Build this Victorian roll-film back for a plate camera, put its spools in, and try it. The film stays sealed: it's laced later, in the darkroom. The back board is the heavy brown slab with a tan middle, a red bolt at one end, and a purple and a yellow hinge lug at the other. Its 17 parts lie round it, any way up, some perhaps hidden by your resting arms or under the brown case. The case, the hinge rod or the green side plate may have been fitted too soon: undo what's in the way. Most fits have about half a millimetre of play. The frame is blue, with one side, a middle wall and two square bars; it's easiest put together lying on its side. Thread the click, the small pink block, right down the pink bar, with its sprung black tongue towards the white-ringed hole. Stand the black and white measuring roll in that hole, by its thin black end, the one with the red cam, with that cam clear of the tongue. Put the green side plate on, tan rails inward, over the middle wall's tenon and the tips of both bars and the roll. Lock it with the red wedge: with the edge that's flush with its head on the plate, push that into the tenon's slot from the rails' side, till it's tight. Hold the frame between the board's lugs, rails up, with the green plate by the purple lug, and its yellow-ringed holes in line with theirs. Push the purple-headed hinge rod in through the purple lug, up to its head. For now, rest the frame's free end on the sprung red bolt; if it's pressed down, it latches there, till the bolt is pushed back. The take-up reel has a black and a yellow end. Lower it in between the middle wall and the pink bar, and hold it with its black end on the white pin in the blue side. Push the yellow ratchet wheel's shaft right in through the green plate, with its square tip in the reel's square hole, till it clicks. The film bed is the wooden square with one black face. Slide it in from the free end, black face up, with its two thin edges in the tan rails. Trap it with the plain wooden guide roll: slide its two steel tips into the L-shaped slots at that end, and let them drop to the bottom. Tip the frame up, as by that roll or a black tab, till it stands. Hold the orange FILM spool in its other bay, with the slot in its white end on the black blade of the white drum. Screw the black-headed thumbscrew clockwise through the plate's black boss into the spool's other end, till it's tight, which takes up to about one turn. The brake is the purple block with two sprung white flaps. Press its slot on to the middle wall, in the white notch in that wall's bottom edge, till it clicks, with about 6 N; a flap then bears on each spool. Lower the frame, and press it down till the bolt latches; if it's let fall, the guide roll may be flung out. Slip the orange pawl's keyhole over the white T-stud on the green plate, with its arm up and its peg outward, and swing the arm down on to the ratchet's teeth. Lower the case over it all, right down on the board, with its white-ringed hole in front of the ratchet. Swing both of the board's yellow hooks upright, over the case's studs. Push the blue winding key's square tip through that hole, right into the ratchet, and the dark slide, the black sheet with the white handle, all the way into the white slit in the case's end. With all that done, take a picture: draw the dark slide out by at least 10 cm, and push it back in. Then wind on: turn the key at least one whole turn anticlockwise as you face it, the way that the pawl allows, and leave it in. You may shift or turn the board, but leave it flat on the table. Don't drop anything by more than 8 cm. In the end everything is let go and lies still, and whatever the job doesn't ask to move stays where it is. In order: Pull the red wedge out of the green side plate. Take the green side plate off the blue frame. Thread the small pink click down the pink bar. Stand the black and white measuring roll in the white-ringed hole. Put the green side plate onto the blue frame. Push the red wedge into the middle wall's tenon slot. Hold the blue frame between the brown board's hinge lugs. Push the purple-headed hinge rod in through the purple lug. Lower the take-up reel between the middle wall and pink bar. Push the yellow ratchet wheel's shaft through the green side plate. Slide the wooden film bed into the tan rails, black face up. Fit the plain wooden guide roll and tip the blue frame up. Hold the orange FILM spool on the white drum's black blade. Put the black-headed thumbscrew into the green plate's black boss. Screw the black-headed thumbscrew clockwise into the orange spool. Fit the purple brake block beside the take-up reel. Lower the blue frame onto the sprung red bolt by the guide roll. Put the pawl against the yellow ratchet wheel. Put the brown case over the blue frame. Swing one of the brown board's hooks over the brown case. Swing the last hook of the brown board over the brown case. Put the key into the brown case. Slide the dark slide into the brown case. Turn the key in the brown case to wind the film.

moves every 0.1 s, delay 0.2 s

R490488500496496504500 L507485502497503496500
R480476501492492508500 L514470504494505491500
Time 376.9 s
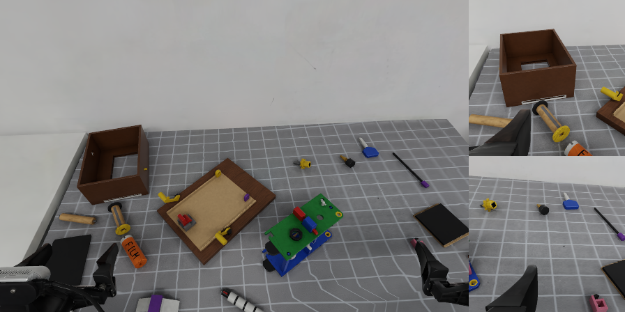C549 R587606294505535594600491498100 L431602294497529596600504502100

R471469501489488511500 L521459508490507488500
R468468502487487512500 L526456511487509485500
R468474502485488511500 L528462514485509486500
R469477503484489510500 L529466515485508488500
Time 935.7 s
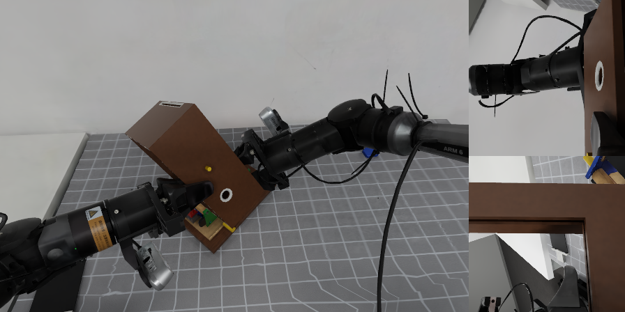C549 R493601324415552496552584485053 L488578306583520552445547569006

R495502502
R496501502
R497501502
R497501502
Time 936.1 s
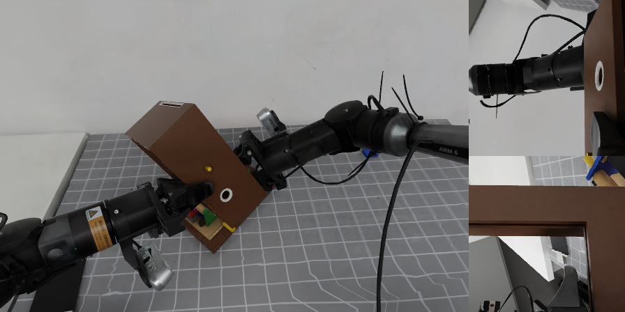C549 R492601324415552496552584485053 L488578306583520552445547569006

R497501502
R498501502
R499500501
hold
R500500501
R501501502501501501500
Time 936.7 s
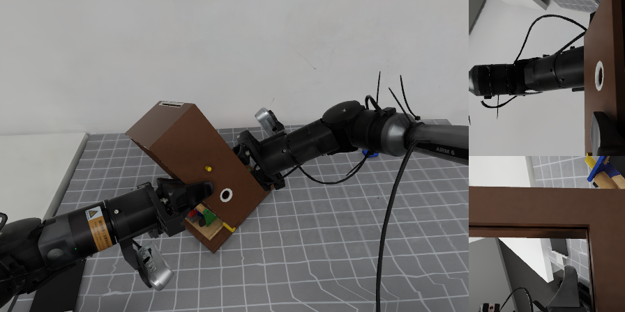C549 R492602324415552496552584486053 L488578306583520552445547569006

R501501502
R501501502
R502502501
R502503500
R502503501
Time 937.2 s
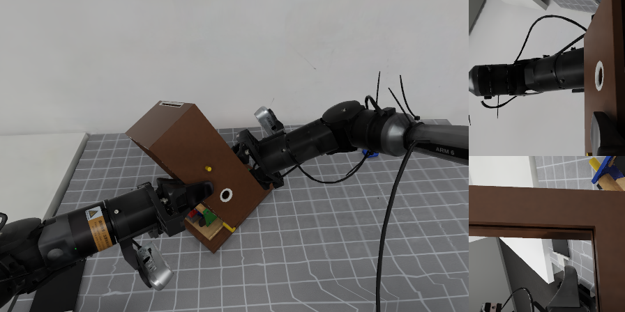C549 R491601325414551497551585487053 L488578306583520552445547569006

R503503501
R502502500
R502501500
hold
hold
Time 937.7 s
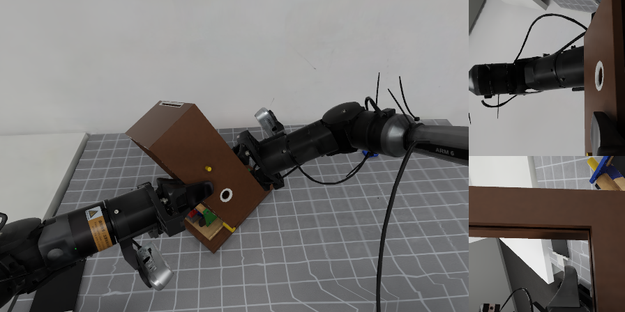C549 R492602325414551497551585487053 L488578306583520552445547569006

R500500500499500500460
R500500500500500500460
R500499500500500500462
R500499500500500500467
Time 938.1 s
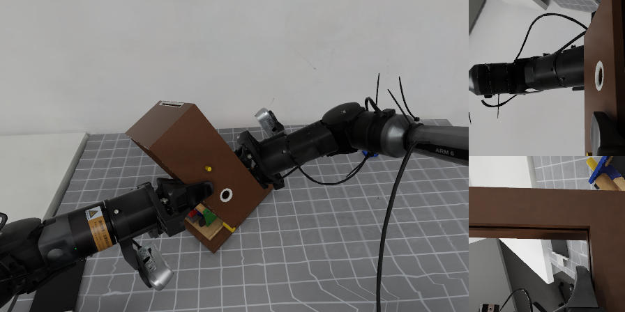C549 R492602325414552497551585486036 L488578306583520552445547569006

R500499500500500500467
R500500500500500500467
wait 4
L500500500500500500516
L500500500500500500516
L500502500499500500511
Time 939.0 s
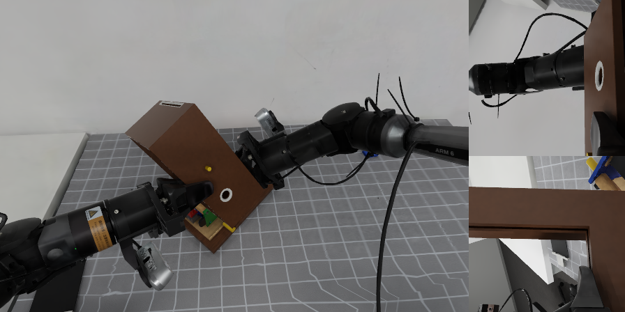C549 R492602325414552497551585486034 L488578306583519552445546570008

R499494500 L499509499496500501500
R499492501 L499509499496500501500
R499493501 L499509499496500501500
R499493501 L500508499497500501500
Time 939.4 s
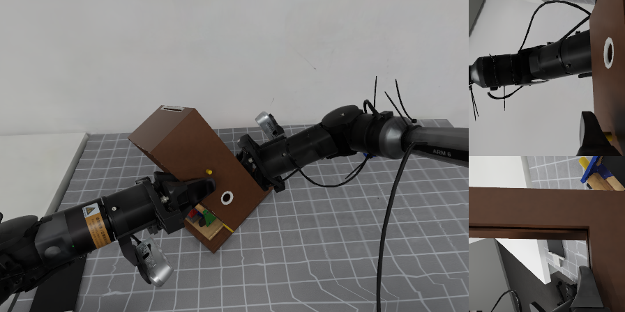C549 R492604324415553497553584485034 L488576306583517553446545571021

R499493501 L500507499
R499494501 L500506500
R499495500 L499504500
R499496500 L499503501
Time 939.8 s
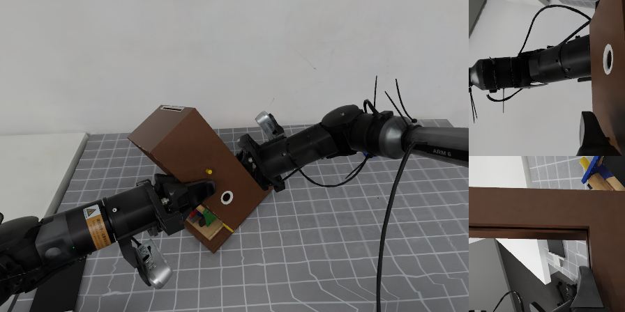C549 R492603325415553497552584486034 L488577306583518552446546570021

R499498500 L499502501
hold
hold
hold
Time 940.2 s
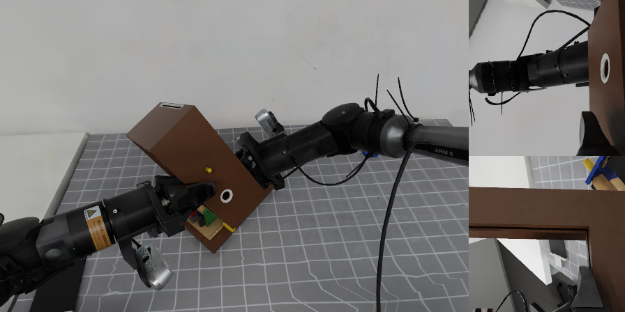C549 R492603325415552497552584486034 L488577306583519552446546570021

L493502493
L486504486
L479505479
L477503475
L477504489498495498500
L478504504495489497500
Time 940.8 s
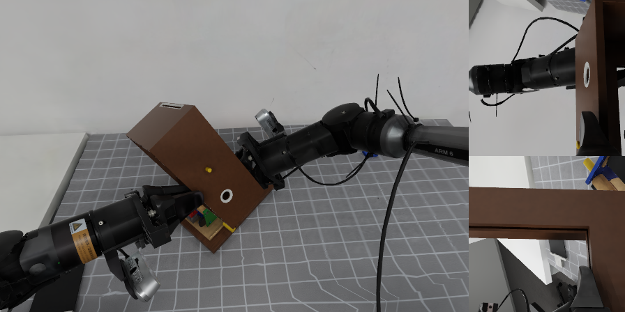C549 R492603325415552497552584486034 L482580302582520554444547568021

L476504517493483496500
L473504522492480496500
L470505524492478495500
L469504523493477495500
